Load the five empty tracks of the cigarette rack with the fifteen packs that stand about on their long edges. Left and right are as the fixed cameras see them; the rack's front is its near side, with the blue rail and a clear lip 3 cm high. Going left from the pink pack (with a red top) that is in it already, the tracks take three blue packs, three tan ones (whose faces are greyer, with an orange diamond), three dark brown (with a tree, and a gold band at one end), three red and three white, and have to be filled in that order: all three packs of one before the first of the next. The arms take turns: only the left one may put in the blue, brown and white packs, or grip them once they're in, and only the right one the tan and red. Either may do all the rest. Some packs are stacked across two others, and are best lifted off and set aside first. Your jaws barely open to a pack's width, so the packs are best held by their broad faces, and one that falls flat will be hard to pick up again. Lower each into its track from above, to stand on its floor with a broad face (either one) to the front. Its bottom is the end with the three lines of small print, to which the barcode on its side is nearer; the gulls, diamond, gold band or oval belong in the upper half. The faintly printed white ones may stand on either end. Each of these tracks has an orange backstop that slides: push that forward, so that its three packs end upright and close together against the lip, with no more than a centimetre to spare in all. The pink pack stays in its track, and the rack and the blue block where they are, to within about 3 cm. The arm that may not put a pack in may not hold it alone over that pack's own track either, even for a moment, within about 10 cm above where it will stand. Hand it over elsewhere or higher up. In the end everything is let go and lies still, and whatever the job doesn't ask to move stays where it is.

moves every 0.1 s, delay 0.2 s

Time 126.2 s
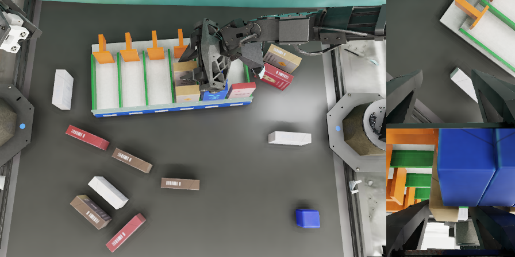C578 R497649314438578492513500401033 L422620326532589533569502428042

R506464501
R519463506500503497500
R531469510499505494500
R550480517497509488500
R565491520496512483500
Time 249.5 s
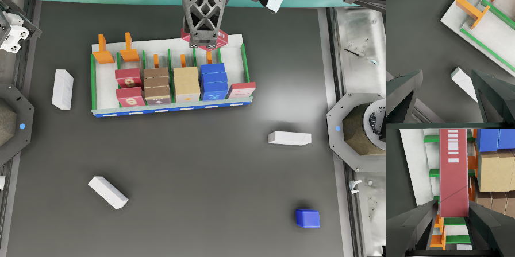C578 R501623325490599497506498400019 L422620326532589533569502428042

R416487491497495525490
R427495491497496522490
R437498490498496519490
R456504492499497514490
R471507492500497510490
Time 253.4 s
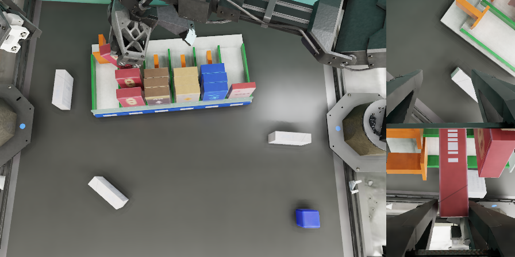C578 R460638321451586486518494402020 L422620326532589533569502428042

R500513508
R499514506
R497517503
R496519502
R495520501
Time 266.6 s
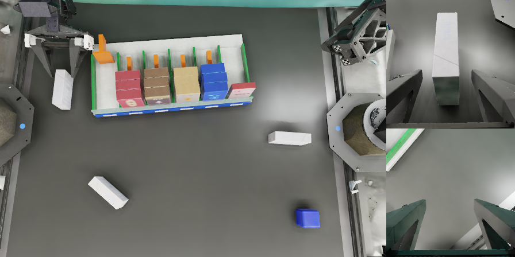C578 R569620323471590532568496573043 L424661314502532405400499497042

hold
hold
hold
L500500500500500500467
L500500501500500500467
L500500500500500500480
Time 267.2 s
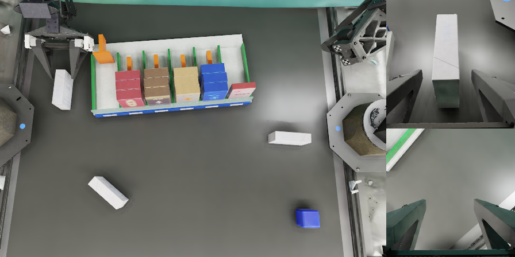C578 R569620323471590532568496573043 L424661313502532405400499498036

L500500500500500500491
L500500500500500500491
L500500500500500500491
L500493500
L500486500
L501475500503500503490
L502467499505501506490
L507463496513502516490
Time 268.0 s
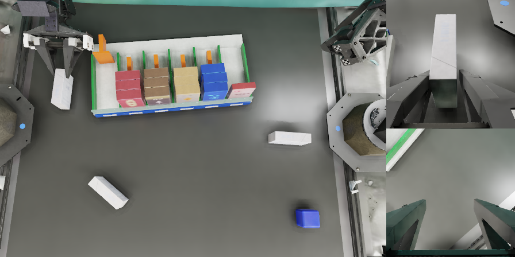C578 R569620323471590532568496573043 L424660313502531405400499498019

L510463493519502524490
L513465490526500528490
L513467490529498528490
L515469491531494525490
L517471494533492522490
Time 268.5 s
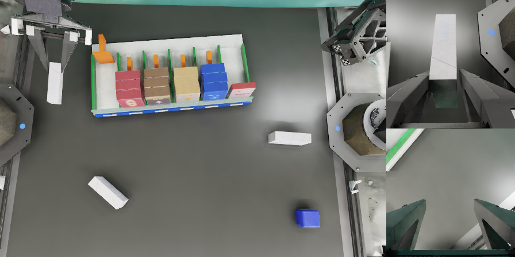C578 R569620323471590532568496573043 L427645310487552415406466494019

L518473495533488518490
L519474495534485515490
L520474495533482511490
L521475495532480508490
L521477495530478505490
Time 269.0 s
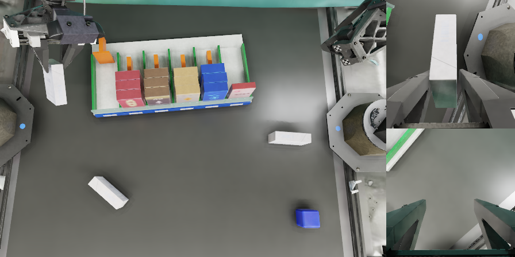C578 R569620323471590532568496573043 L431634308474579444429446456019

L522477495529476502490
L523478495527474499490
L523478495526472497490
L524479495524471494490
L524481494522470492490
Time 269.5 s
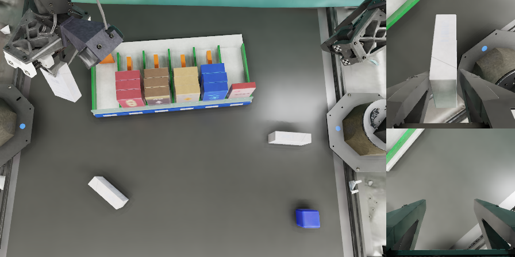C578 R569620323471590532568496573043 L437625305478594475460468414019

L523485494518470490490
L523488495516471489490
L519498497511480490490
L514508499507487492490
L508513501504493496490
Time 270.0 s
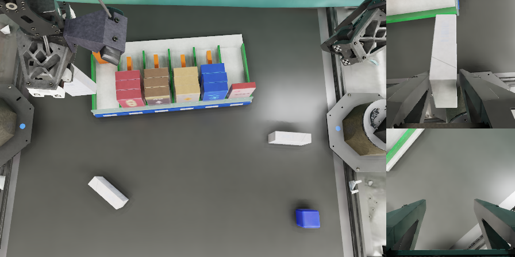C578 R569620323471590532568496573043 L442620302491599496500496400019

L506513502502497497490
L505508502
L505504502
L505500502
L506499502
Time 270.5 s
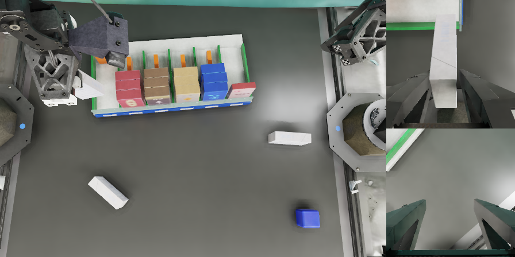C578 R569620323471590532568496573043 L444624301496600501510501401019

L505499502
L505499502
L505499501
L504499501
L503498501
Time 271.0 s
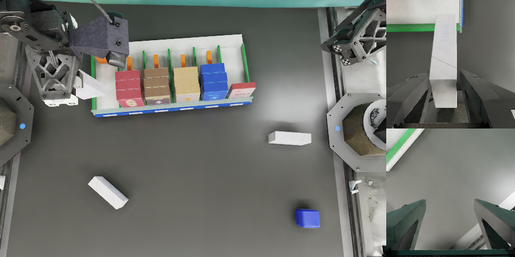C578 R569620323471590532568496573043 L445625301497600501511501401019

L503498501
L502498501
L501499501
hold
hold
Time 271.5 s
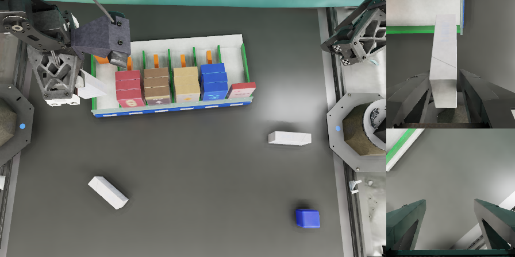C578 R569620323471590532568496573043 L445624301497600501511502401019

L501512500502501499490
L501524499505501498490
L501532499504501499490
L501533499
L500529499
L498526499
L495522498
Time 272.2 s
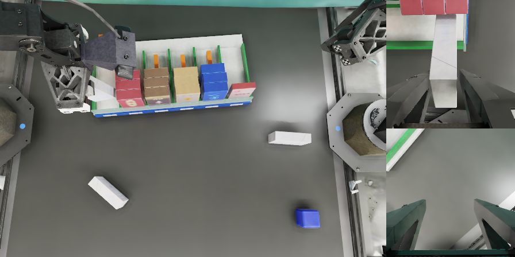C578 R569620323471590532568496573043 L448633301501600506510506401019

L495519496
L493516495
L491515495
L489514496
L489513497
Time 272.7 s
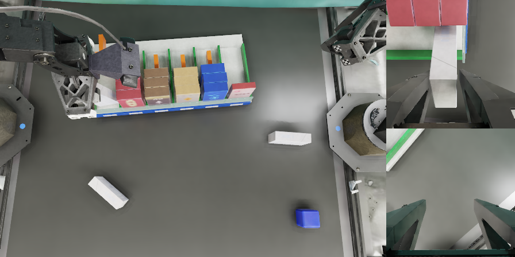C578 R569620323471590532568496573043 L448640300501600506510506401019

L491512498500500503490
L494511499499500505490
L499510500499501511490
L504509500498501517490
L510507501498500520490
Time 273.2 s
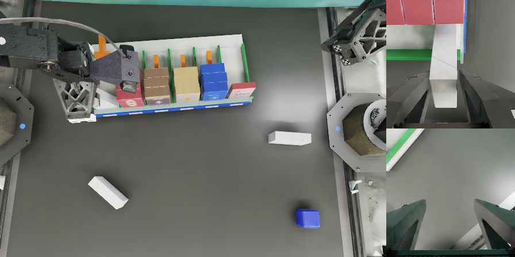C578 R569620323471590532568496573043 L446644300497600505510506401019

L513506501498500521490
L508503500499500514490
L503501500500500507490
hold
L498499500
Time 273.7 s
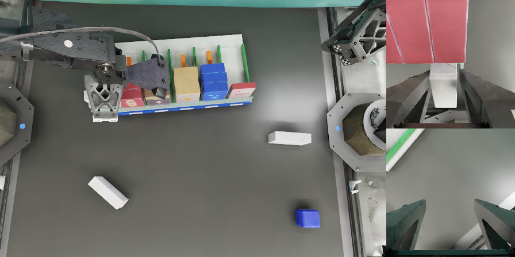C578 R569620323471590532568496573043 L451647300473596503509505401019

L498499499
L498499499
L498499499
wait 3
L499499500500500499514
L499500500500501499514
L499500500499501500510
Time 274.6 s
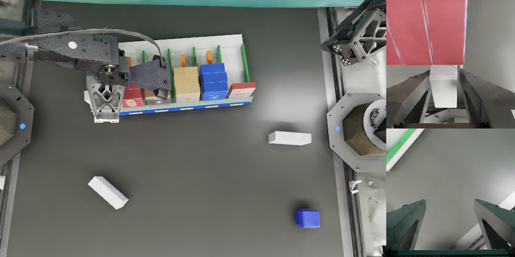C578 R569620323471590532568496573043 L451647300472596503509506401020

hold
hold
hold
hold
L500494500
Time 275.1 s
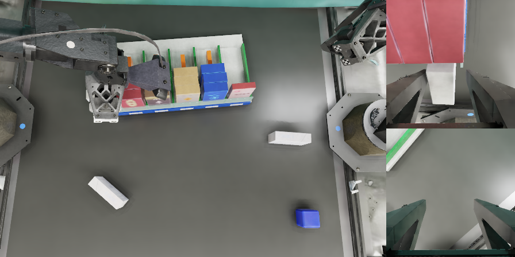C578 R569620323471590532568496573043 L451646300472596503508505400032

L500488500
L503477499501500499500
L508467499501500497500
L515465493505505489500
L520466488510509481500
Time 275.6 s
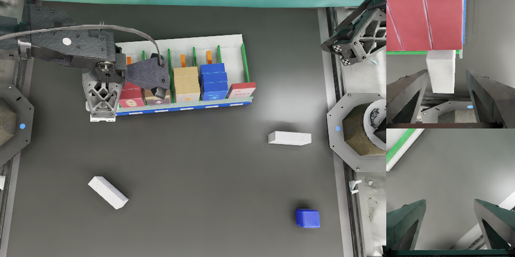C578 R569620323471590532568496573043 L450642300471596503508505400032

L525470480513514472500
L526473476513516466500
L523479473511518464511
L520483471509519464511
L516489469506521464506
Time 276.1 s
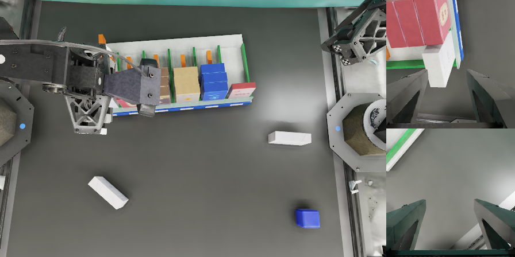C578 R569620323471590532568496573043 L459629293507598519495520402034

L512493468503522464500
L506499466499523466500
L502503464496525468500
L496509464493525472500
L490514464491525476500
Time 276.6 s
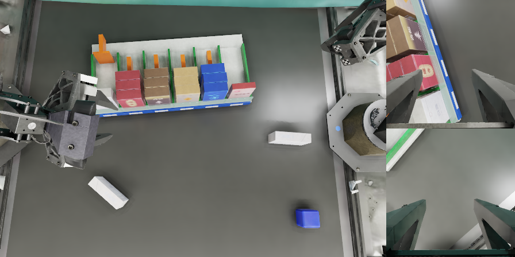C578 R569620323471590532568496573043 L465625279562577513478532408042

L483521465488524482500
L478525466486523487500
L474531468483521495500
L469537470482521501500
L468542474484518506500
